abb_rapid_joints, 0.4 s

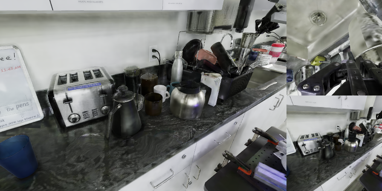R joints -10 -6 -35 -123 16 151 -15, 477 -448 466, 51 -24 -82, 64 74 18, 9. Camera 54 634 583, 75 -44 -50, -52 -85 -3
MoveAbsJ [-9.5,-6.0,-35.1,-122.8,15.9,151.0,-14.6], vmax, fine, tool0;
g_MoveTo 8.7;

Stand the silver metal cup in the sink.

MoveAbsJ [-10.8,10.9,-35.3,-114.3,38.6,152.8,-36.7], vmax, fine, tool0;
g_MoveTo 0.4;
